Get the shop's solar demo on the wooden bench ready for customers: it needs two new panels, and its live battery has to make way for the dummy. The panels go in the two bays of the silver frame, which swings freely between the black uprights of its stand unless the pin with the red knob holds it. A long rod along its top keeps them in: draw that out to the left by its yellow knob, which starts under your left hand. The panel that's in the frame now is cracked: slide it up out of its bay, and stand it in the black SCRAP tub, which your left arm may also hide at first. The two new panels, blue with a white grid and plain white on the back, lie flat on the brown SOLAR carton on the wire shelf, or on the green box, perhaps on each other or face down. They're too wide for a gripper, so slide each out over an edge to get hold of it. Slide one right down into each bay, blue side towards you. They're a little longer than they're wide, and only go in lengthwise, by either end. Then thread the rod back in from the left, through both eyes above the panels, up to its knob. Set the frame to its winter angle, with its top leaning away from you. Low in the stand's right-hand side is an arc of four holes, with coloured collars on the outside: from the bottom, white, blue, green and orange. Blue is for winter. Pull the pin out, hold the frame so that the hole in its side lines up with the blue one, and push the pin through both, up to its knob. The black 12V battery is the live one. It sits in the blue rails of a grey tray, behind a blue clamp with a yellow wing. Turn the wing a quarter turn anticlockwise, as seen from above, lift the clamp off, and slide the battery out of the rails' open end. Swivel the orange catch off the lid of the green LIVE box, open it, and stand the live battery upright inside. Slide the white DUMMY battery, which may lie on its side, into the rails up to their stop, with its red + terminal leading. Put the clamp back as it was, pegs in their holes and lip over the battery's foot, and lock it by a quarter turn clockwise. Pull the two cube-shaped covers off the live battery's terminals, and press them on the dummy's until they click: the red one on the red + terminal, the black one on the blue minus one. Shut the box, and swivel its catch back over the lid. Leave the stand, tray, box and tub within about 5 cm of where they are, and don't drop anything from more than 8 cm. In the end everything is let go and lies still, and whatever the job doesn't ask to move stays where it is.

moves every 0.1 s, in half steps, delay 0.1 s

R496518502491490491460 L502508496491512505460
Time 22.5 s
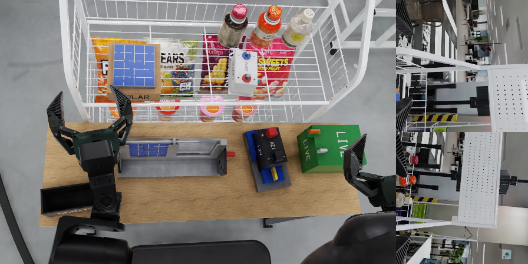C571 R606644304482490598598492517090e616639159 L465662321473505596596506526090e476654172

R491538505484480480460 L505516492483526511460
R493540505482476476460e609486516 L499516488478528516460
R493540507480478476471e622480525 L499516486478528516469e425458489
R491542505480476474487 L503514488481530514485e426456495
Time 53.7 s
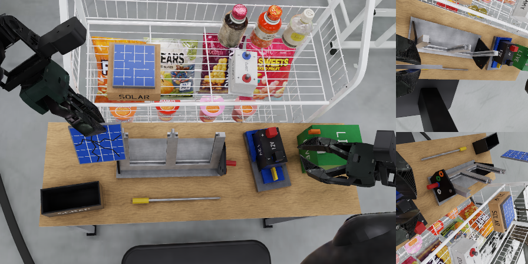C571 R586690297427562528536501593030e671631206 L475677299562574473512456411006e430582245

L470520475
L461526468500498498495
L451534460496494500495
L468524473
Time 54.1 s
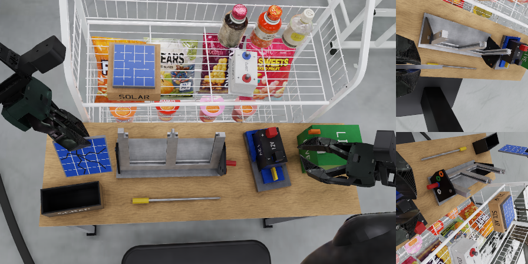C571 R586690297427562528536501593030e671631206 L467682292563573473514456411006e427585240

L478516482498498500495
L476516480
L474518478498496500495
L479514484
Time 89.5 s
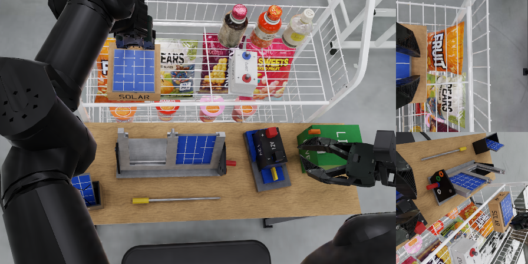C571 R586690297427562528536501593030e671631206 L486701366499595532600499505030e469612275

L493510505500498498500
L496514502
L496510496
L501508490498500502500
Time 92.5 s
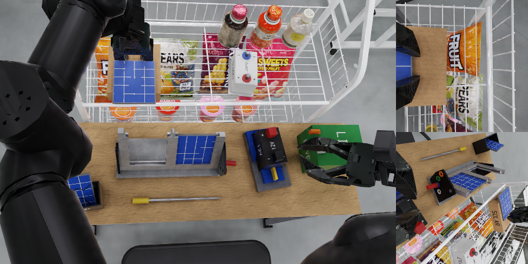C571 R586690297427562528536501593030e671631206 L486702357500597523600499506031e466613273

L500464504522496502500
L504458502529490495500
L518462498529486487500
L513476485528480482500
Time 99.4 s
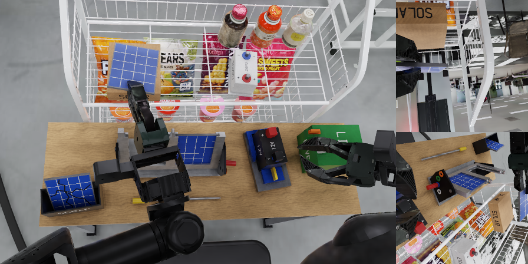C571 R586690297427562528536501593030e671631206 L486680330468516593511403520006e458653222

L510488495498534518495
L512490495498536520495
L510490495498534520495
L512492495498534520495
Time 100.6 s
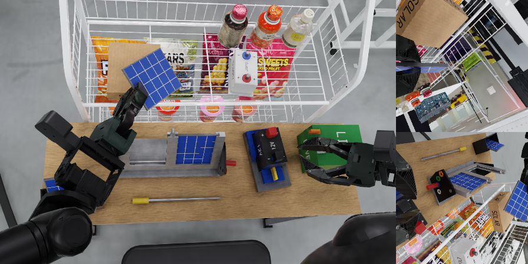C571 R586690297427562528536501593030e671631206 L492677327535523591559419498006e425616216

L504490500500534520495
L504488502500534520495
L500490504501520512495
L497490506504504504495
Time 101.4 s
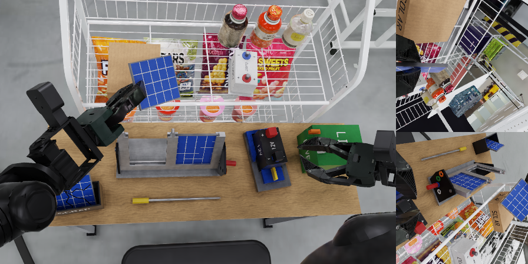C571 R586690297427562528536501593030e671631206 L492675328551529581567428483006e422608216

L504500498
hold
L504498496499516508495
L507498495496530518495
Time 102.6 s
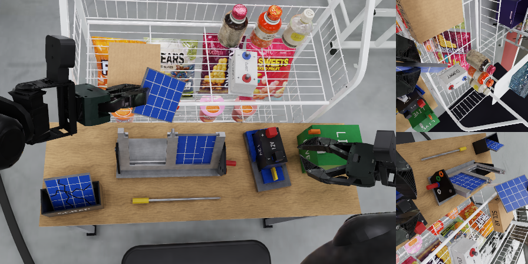C571 R586690297427562528536501593030e671631206 L496676323572550548569446451006e422604222

L499488508498532520495
L501486508500532520495
L501488508500530518495
L504488504500532518495
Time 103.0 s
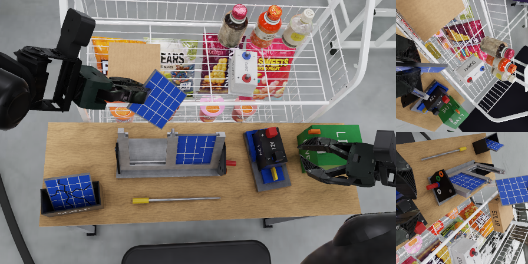C571 R586690297427562528536501593030e671631206 L497675323574563526561456434006e426605233

L504492502498532520495
L504492502498532520495
L504492500498532520495e523478552
L502492500498532520495e524474550
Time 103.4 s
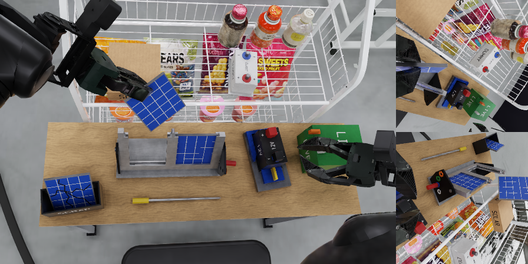C571 R586690297427562528536501593030e671631206 L498674322569572509550462422006e429604242

L502494500498534520495
L502496500498532520495
L504496498498532520495
L502494498498532520495
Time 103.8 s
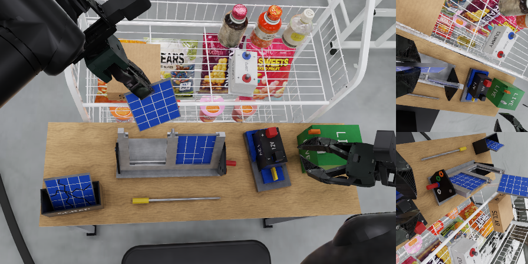C571 R586690297427562528536501593030e671631206 L498674321556582490532467411006e435599253

L504494500498534518495
L502494500498534520495
L502496500498532520495
L502494500498532520495
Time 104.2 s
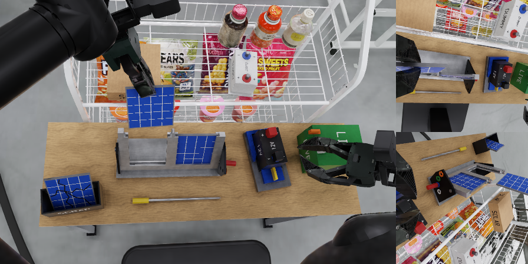C571 R586690297427562528536501593030e671631206 L499673320542588477516469406006e441596260

L500496502499518512495
L500498504
L496500504
hold
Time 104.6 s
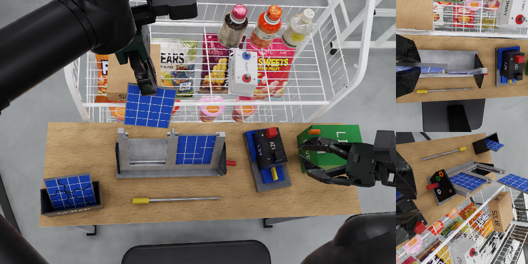C571 R586690297427562528536501593030e671631206 L499673319530591471505468405006e446594264

hold
L501512494504498500495
L503526486508494501495
L506528480
L505522484
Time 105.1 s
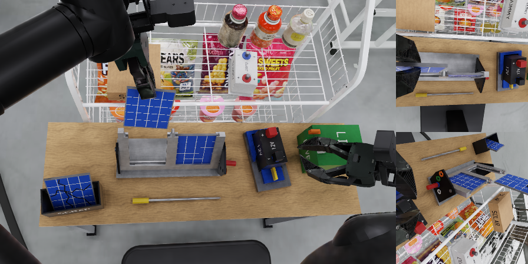C571 R586690297427562528536501593030e671631206 L499676319530592475508472404006e444595263

L503516490
L503514492
L503512492
L503512492
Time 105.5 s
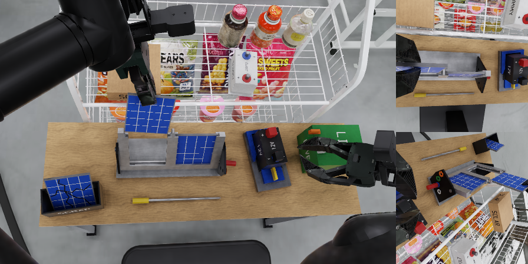C571 R586690297427562528536501593030e671631206 L499679317530592476508472404006e443596262

L509508495
L514506497
L506504499501498494495
L496506498501496488495
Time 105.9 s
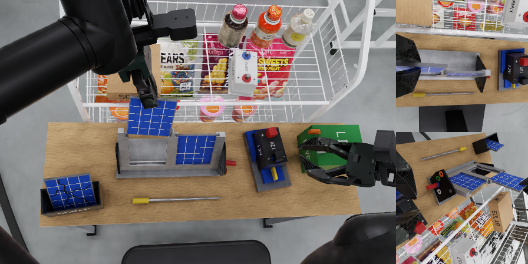C571 R586690297427562528536501593030e671631206 L501680316531592476508472404006e443597262

L494504497501496490495
L494504497501496492495
L494504497501496490495
L494506497501496492495
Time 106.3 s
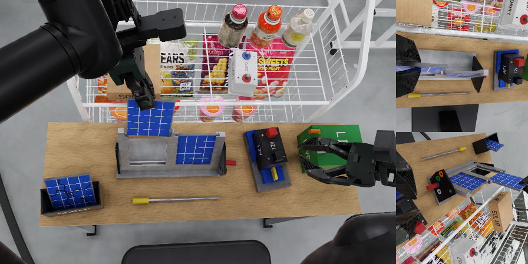C571 R586690297427562528536501593030e671631206 L499681316537590477508472404006e441598259

L498504498
hold
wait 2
L500508496
L497518492500498498495
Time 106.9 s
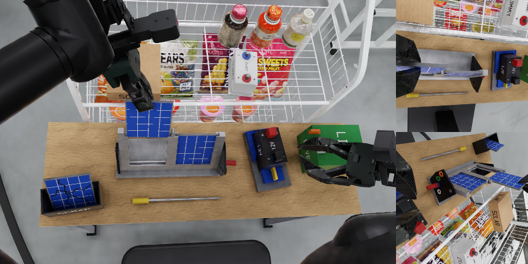C571 R586690297427562528536501593030e671631206 L499682315540589478509472404006e439600257

L497524488498496498495
L497524490
L499536484
L500548478
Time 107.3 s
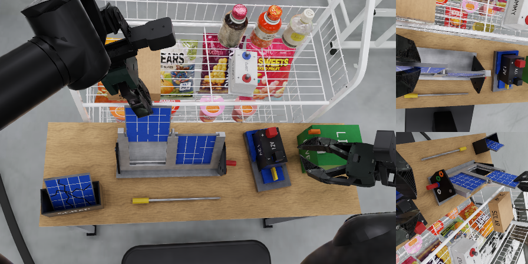C571 R586690297427562528536501593030e671631206 L498686313542588478510472405006e438602256

L501558472
L500556474
L500550476
L499530486
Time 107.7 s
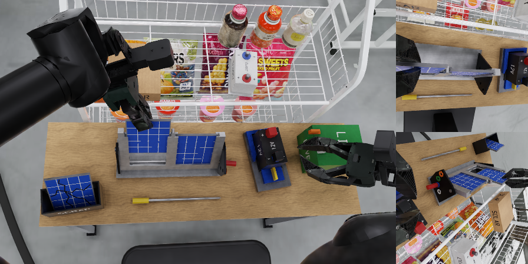C571 R586690297427562528536501593030e671631206 L499697309542588478510472405006e438605254

L499524488
L499524488
L499526488
L499522490
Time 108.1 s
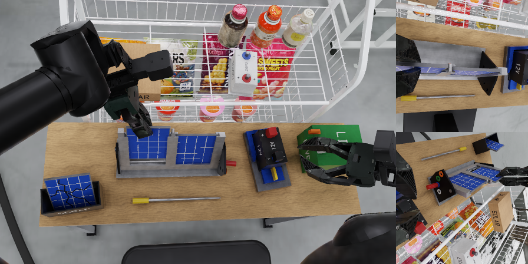C571 R586690297427562528536501593030e671631206 L499701307542588478510472405006e438607253

L499520490
L501518490
L501516492
L501516492
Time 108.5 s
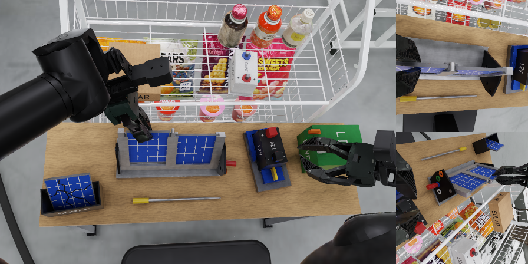C571 R586690297427562528536501593030e671631206 L499705305542588478511472405006e438609253

L501514492
L499510494
L498504496
L498504498
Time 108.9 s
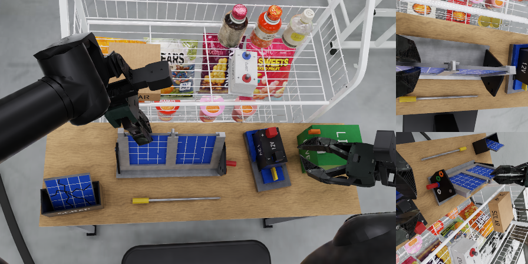C571 R586690297427562528536501593030e671631206 L499707304542588478511472405006e438609252

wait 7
L500498502500500498527
L500496504500500500527
L497468514502500500523
L498438526502500500510
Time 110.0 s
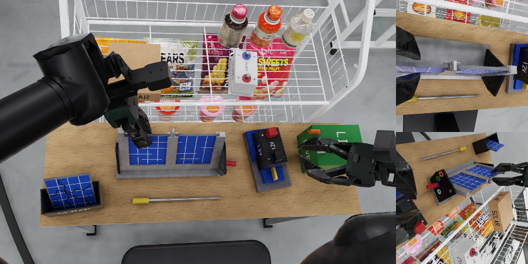C571 R586690297427562528536501593031e671631206 L499706304542588478510471405025e437609252

L499438514506500501500
L499456490510500499500
L498488454512500499500
L500506438514502499500
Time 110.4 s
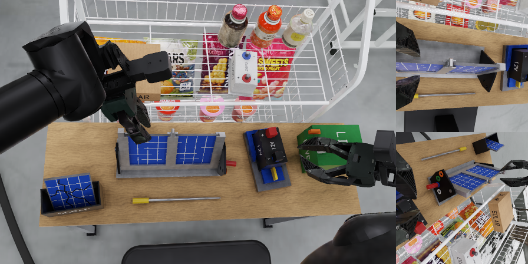C571 R586690297427562528536501593031e671631206 L497697305541589483510476403031e434605249

L504512430510504499500
L504522434510504499500
L502532436510502499500
L500538430510502499500
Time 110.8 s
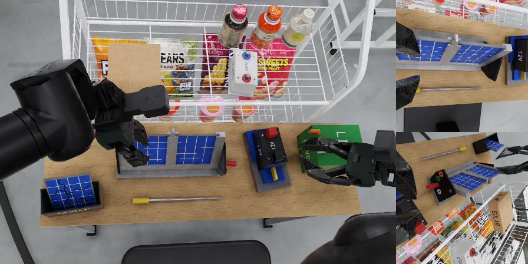C571 R586690297427562528536501593031e671631206 L497701293541591491509486401031e427604238

L502524450506502499500
L504530452504502498500
L502542454510502499500
L499550440508502499500
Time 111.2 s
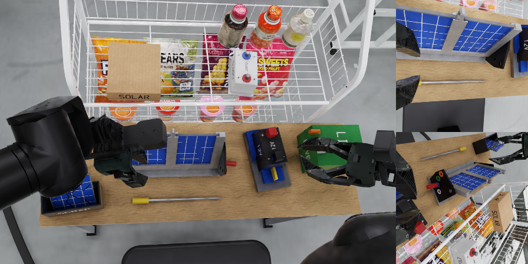C571 R586690297427562528536501593031e671631206 L497706285542591496508492401031e425604231

L501552446506502499500
L500550454506500501500
L499542464
L500536478
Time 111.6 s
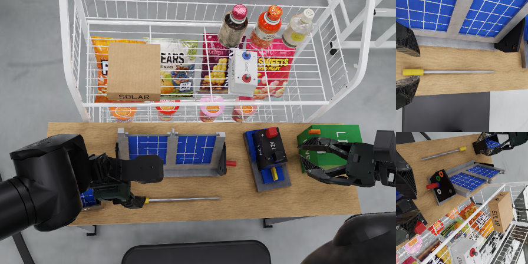C571 R586690297427562528536501593031e671631206 L497717275542591502507498400031e423606225

L499534492
L498530496502500500500e505504516
L498524498e505502514
L498518500
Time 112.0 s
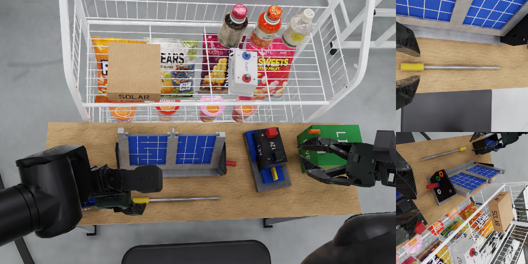C571 R586690297427562528536501593031e671631206 L497724272542591502507499400031e424608226

L498516502
L500516496
L498516498
L500514498
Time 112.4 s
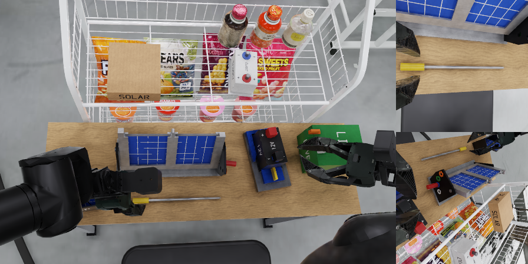C571 R586690297427562528536501593031e671631206 L497727272542591502507499400031e425609228

L498510498
L500506498
hold
hold
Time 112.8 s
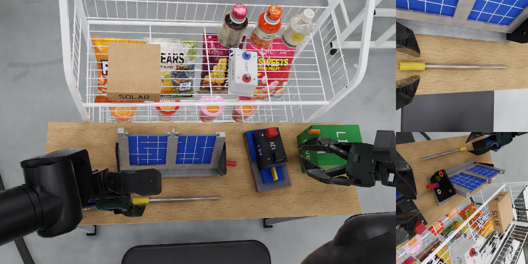C571 R586690297427562528536501593031e671631206 L497729272542591502507499400031e425610229

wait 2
L500512500
L498522500
L498526500
L496524500
